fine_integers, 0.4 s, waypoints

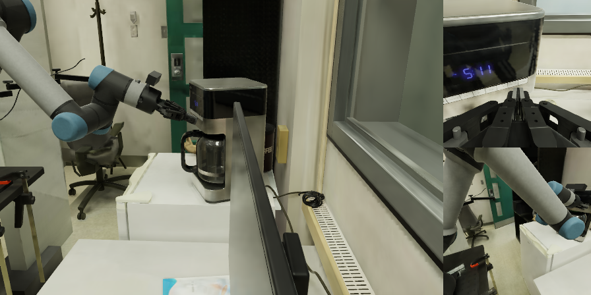R 797 4 266, 91 -1 -42, -1 -100 0, 1. Camera 875 -1031 522, 1 95 -32, 100 -1 1
79741,444,26611,26437,-147,16900,143

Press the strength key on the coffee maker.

80122,548,26618,26446,-142,16898,30
